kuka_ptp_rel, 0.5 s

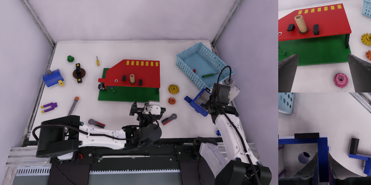R joints -12 54 30 -27 23 25, 218 -407 88, 48 -50 -72, -72 -69 1, 12. L joints -84 103 53 36 -79 -6, 204 -52 178, 100 -7 -3, -8 -99 -12, 85. Camera -89 -10 837, 47 -2 -88, -2 -100 1

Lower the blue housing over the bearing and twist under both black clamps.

R: PTP_REL {A1 0.30, A2 -0.38, A3 7.52, A4 -8.43, A5 0.06, A6 0.44}
R: GRIP(0.0)
